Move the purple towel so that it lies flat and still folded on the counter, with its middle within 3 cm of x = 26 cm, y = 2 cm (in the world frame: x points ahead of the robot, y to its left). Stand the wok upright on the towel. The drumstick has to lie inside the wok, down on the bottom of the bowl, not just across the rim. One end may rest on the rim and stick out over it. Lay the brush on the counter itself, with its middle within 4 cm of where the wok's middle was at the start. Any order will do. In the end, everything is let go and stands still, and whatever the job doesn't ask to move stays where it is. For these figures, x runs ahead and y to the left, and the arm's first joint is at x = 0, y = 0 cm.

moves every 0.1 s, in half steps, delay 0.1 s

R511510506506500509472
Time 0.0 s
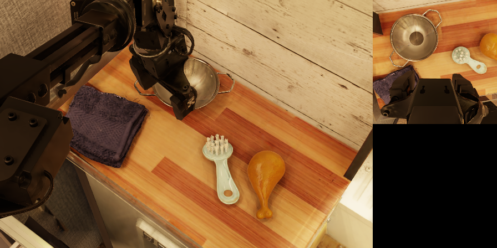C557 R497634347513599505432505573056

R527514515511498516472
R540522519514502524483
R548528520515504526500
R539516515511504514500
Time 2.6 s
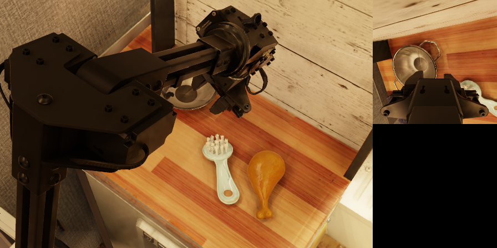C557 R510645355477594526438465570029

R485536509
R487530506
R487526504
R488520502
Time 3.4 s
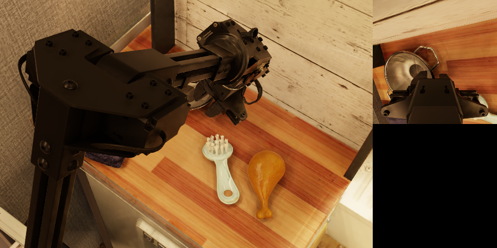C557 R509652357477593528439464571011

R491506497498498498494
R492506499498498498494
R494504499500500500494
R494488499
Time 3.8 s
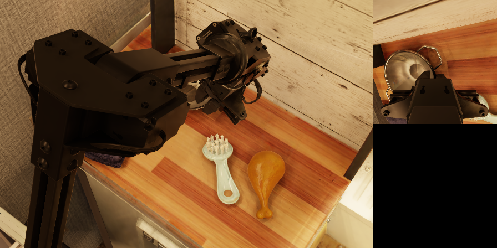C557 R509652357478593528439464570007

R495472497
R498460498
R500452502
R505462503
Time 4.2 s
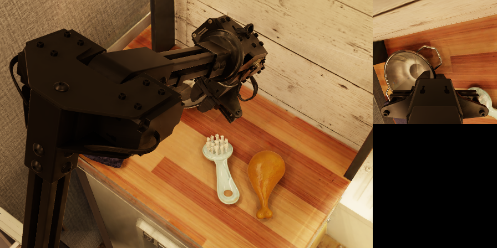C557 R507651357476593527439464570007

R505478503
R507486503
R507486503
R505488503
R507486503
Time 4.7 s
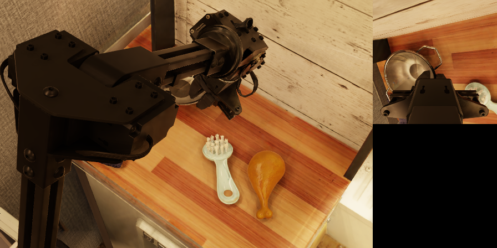C557 R507648356476593526439464571007

R504490501
R505492503
R502496502
hold
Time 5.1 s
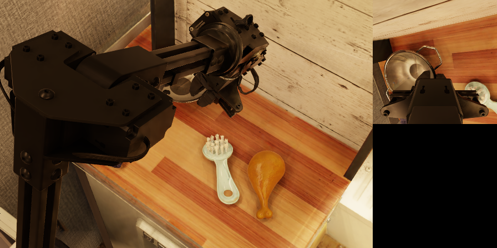C557 R507647357476593527439464570007

hold
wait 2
R481500495500494500494
R464498490498486500494
R443494486500478500494
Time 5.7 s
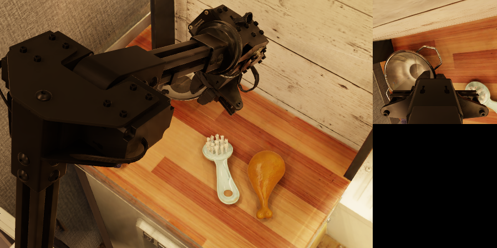C557 R507645357476593527438464569007

R425500479498474500494
R427500479500474500494
R425496481500474500494
R429498480500476500494
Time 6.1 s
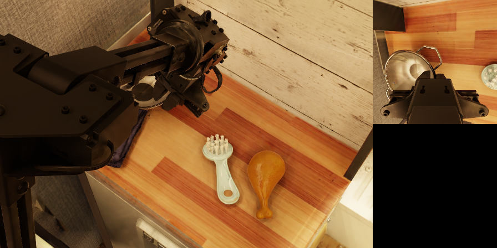C557 R495644354472593522429464561006

R436498483502478500494
R450502485500484500494
R461508489502484500494
R468516492502482500494
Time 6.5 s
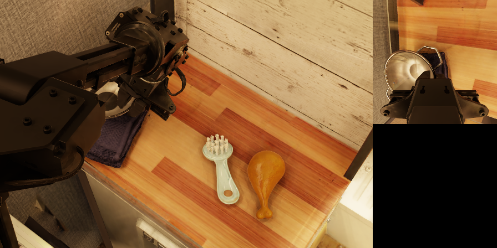C557 R483644350470594518420465549006

R472518489500486500494
R476516492498488500494
R482512493498492502494
R489514496
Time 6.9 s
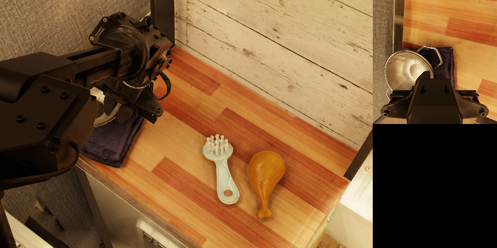C557 R479645349469594515416466542006

R493520495
R495524497
R495522495
R495520493
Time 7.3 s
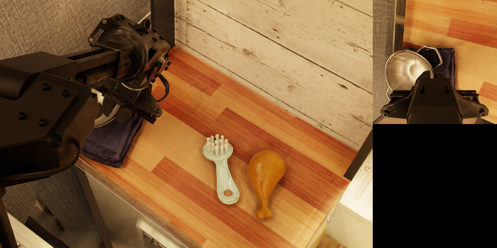C557 R479647350469594516415466540006

R495518495
R495516497498500500519
R495514495498500500519
R495510495498498502515
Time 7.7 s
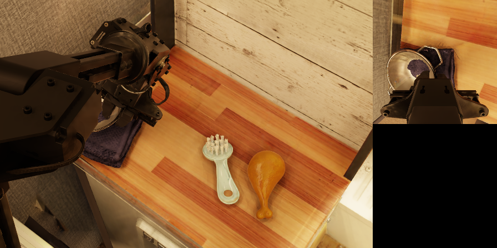C557 R479648350470594516415466540016

R493512493
R495510495
R495510495
R497508494
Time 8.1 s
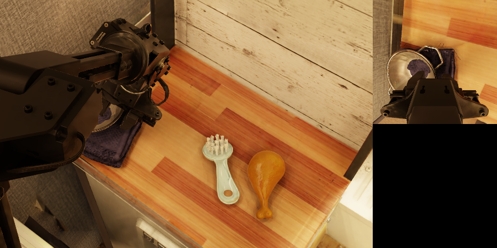C557 R478648350469594516415465540024

R497504496
hold
hold
hold
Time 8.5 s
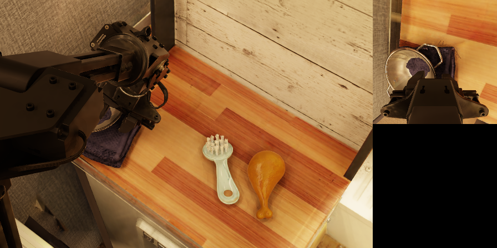C557 R478649349469594515415465540024

R504482499
R508464497
R532450484500498498522
R555438478501496496522
R574460472503494491513
R580484471504494491500
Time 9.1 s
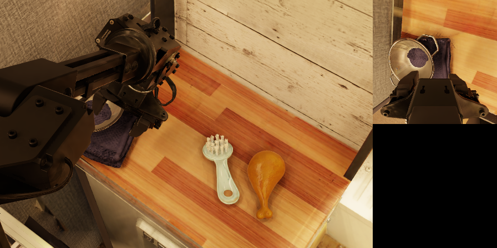C557 R482643345467594512414465537045

R577498466501494492500
R551496479
R551498479499498496500
R564500470497492494500
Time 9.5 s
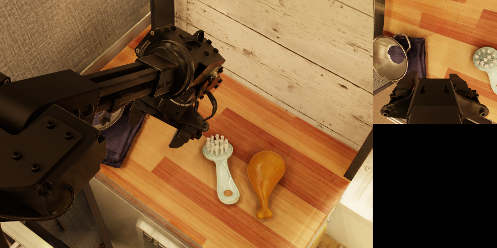C557 R493642340470595512411468532045

R579500463497494492500
R553502476
R551500477499496496500
R563502468499490494500
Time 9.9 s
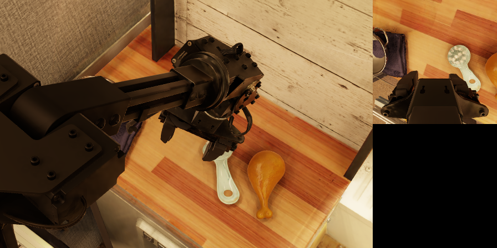C557 R503643335473596510408471528045

R576506462497494494500
R552502474
R544502476497498496500
R548500475497494494500
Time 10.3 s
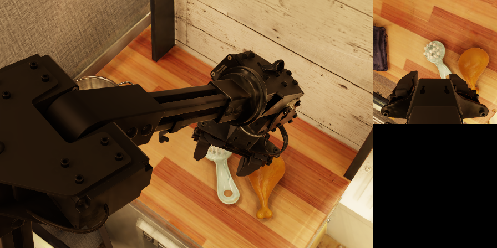C557 R513644330475596509406473523045

R550500475497496494500
R545500478497498496500
R535500481498498498500
R524498486
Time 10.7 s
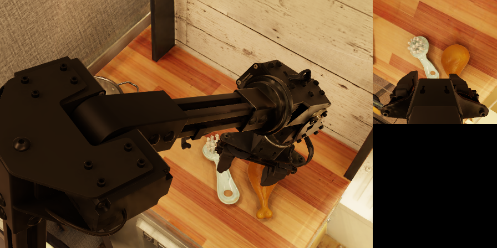C557 R521645327477597507405476519045

R520498486498498498500
R522498486
R522498488497498496500
R522498488
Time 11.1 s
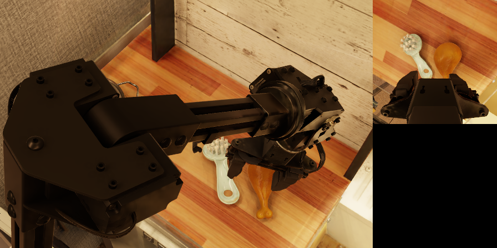C557 R524645326477597507404476518045

R522498488
R522498486498498498500
R516496489
R511496494
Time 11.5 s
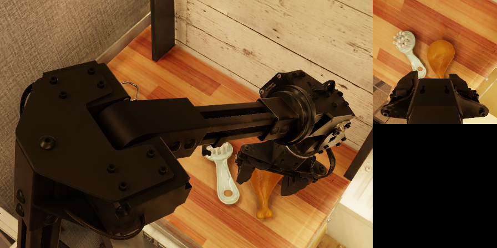C557 R526645324478597506404477517045

R509496494
R509496494
R509496494
R507496493
R505498495
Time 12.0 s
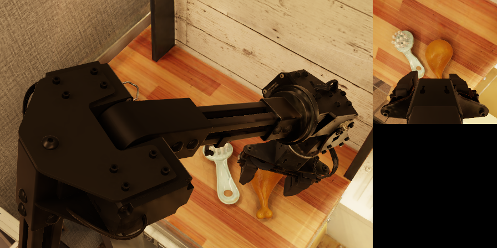C557 R527645324478597506404478516045

R504498497
hold
hold
hold
